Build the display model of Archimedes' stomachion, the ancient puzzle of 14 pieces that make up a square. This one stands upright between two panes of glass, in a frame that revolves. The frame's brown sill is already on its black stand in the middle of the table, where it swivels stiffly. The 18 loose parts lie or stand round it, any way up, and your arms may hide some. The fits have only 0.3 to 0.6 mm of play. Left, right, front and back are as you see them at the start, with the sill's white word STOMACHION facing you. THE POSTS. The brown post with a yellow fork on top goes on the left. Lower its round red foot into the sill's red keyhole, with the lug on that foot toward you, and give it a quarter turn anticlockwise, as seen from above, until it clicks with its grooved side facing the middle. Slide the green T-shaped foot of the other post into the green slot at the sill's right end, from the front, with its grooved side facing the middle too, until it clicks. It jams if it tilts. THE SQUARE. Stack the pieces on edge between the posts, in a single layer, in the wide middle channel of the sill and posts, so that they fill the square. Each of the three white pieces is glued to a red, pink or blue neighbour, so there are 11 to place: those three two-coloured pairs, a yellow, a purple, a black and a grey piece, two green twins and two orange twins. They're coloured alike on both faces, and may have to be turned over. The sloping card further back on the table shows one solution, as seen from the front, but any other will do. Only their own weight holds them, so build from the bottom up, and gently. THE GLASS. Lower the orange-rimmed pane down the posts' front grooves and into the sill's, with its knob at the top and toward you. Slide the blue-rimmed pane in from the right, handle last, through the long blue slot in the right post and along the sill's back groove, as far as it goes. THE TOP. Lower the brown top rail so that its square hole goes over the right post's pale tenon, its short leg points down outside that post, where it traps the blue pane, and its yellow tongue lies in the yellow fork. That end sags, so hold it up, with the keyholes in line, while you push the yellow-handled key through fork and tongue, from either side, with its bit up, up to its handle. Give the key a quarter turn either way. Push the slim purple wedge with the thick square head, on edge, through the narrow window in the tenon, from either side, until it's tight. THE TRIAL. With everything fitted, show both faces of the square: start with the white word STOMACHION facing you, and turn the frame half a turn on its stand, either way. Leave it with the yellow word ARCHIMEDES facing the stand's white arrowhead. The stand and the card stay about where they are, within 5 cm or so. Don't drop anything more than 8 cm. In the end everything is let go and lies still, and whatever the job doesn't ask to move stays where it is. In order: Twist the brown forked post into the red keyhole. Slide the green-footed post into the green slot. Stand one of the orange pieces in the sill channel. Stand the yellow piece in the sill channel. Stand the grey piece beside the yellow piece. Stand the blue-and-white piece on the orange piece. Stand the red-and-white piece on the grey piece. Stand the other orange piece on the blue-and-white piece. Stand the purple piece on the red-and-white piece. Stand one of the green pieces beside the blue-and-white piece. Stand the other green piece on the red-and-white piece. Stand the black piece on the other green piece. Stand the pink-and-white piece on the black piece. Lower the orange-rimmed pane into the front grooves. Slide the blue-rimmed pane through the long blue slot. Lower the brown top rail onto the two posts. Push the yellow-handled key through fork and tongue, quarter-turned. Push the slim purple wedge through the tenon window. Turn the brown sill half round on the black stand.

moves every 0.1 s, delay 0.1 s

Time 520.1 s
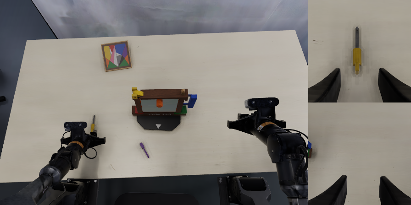C568 R574671306500582557600499501036 L432714305501580561600499500042

hold
hold
hold
hold
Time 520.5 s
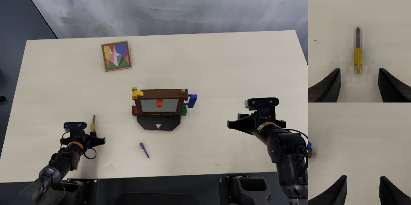C568 R574671306500582557600499501036 L432714305500579561600500500042

hold
hold
L500507505
L500513511
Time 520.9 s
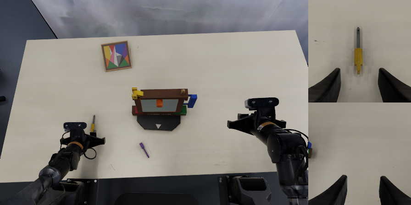C568 R574671306500582557600499501036 L432714305500579562600500500042

L500517515
L501518514
L502515514501500499500
L502511513
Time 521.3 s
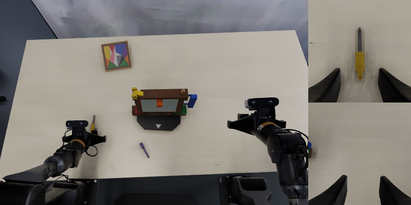C568 R574671306500582557600499501036 L432720308500579561600500500042

L501507511
L501506509
L501506509
L501507510
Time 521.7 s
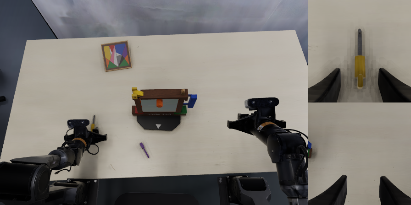C568 R574671306500582557600499501036 L432722310500579562600499500042

L501507511
L501506511
L501504508
L500502506
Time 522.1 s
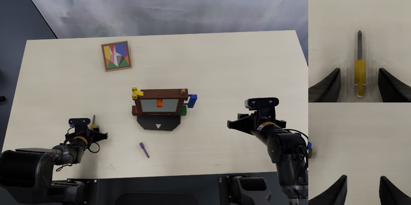C568 R574671306500582557600499501036 L432724312500579562600499500042

L500501504500500500460
L500501504500500500460
L501501504500500500473
L501501504500500500489
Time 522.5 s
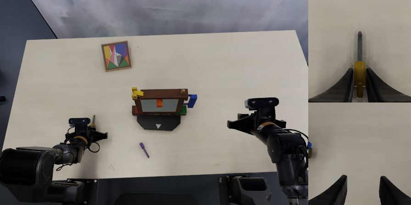C568 R574671306500582557600499501036 L432725312500578562600499500012

L501501503500500500489
L501501501500500500489
L500501500
hold
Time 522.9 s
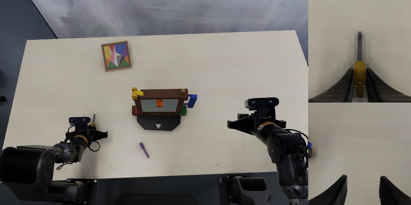C568 R574671306500582557600499501036 L432725313500578563600499500012

hold
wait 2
R488499508500502507500 L500494500
R476498516501505515500 L500488501
R460495525502509525500 L508484498498502498490
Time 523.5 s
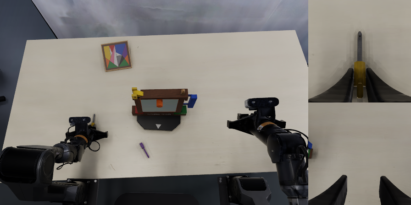C568 R573670307499582557600502500036 L432724313500578562600499500012

R449494532501512532500 L516483497497504497490
R441493533498514536479 L530483490494507496490
R438493533496516539480 L540484485492509496490
R437494530492517539474 L547481475489510498490
